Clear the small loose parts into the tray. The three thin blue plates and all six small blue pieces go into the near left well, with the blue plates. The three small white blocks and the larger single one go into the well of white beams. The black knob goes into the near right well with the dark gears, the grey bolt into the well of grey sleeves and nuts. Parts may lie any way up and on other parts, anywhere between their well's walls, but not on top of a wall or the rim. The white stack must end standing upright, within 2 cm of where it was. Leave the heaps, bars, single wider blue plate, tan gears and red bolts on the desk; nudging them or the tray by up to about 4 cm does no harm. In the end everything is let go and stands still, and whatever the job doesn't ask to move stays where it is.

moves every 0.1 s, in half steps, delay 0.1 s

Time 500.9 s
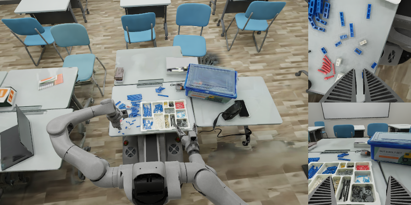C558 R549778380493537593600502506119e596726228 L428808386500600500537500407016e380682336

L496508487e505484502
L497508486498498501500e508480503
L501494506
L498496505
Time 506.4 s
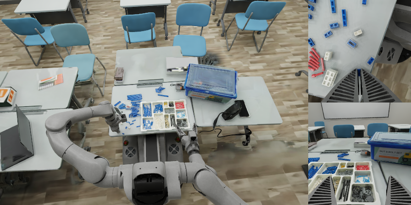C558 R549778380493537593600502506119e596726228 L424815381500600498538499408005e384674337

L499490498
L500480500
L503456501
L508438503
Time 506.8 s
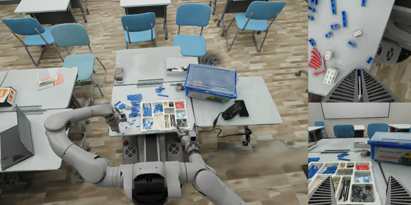C558 R549778380493537593600502506119e596726228 L424812381500600498538498408005e384672337

L536450509e528460506
L560474513500498500500e548470530
L568484520
L570494515501498502500
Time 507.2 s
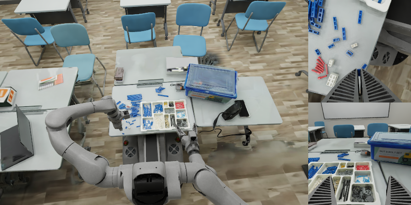C558 R549778380493537593600502506119e596726228 L433803382501600498539498408005e390666338

L568504507
L568508507e570484539
L544506503e562478526
L548498516
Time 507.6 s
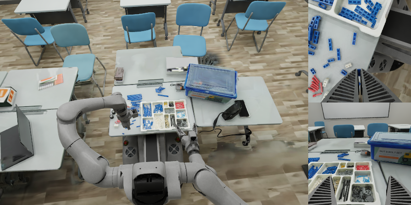C558 R549778380493537593600502506119e596726228 L446804383500600497541497409005e401665346

L564498517503498501500
L576502514
L546506507e559488516
L546504507e564486513
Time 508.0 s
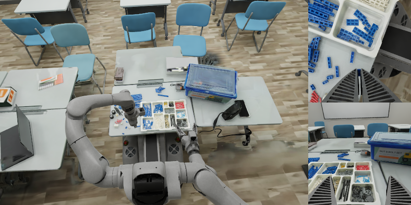C558 R549778380493537593600502506119e596726228 L458803386500600498542498409005e412663350

L563496514
L567498514503500501500
L548504508
L534514506
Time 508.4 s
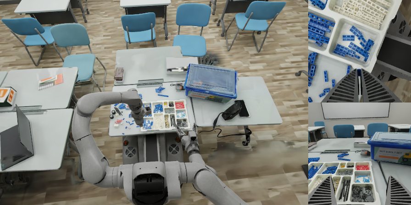C558 R549778380493537593600502506119e596726228 L469803388500600499542499409005e423662353

L526520503498498501500e539504507
L522520500e536504505
L522514505
L517512503
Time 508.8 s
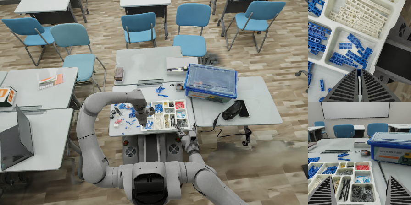C558 R549778380493537593600502506119e596726228 L474806388499600498543499410005e430663354

L512512501
L506512499
L504512500
L504514498
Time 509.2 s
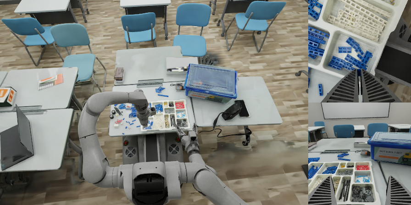C558 R549778380493537593600502506119e596726228 L476808389499600498543499409005e432665355

L502514499
L502514499e509502500
L501510502e509498500
L504502503
